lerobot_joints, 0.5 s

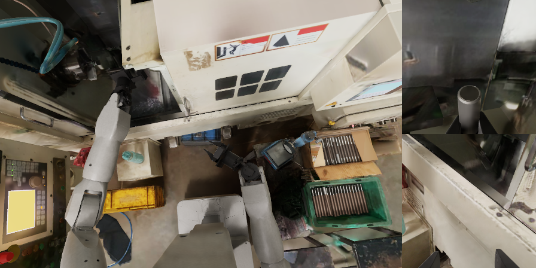R joints 20 -5 4 119 15 -15 49, 452 -51 266, 61 74 -30, 79 -60 13, 37. L joints 35 31 -35 -73 -39 27 20, 845 293 310, 91 8 -40, -38 -18 -91, 11. Torso joints -217. Base. Head -10 52. Camera 306 -73 1150, 23 5 -97, -10 -99 -8
{"right_j1.pos": 19.6, "right_j2.pos": -5.4, "right_j3.pos": 4.4, "right_j4.pos": 118.9, "right_j5.pos": 15.0, "right_j6.pos": -15.0, "right_j7.pos": 48.9, "right_grip.pos": 41, "left_j1.pos": 35.3, "left_j2.pos": 31.4, "left_j3.pos": -35.3, "left_j4.pos": -73.0, "left_j5.pos": -38.9, "left_j6.pos": 27.4, "left_j7.pos": 20.4, "left_grip.pos": 12, "t1.pos": -217.2, "forward.pos": 0.0, "left.pos": 0.0, "turn_left.pos": 0.0, "pan.pos": -10.0, "tilt.pos": 52.3}

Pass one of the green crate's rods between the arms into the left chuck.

{"right_j1.pos": 19.6, "right_j2.pos": -5.4, "right_j3.pos": 4.4, "right_j4.pos": 118.9, "right_j5.pos": 15.0, "right_j6.pos": -15.0, "right_j7.pos": 48.9, "right_grip.pos": 42, "left_j1.pos": 42.3, "left_j2.pos": 27.3, "left_j3.pos": -36.4, "left_j4.pos": -57.2, "left_j5.pos": -43.8, "left_j6.pos": 20.5, "left_j7.pos": 16.3, "left_grip.pos": 0, "t1.pos": -217.2, "forward.pos": 0.0, "left.pos": 0.0, "turn_left.pos": 0.0, "pan.pos": -10.0, "tilt.pos": 52.4}
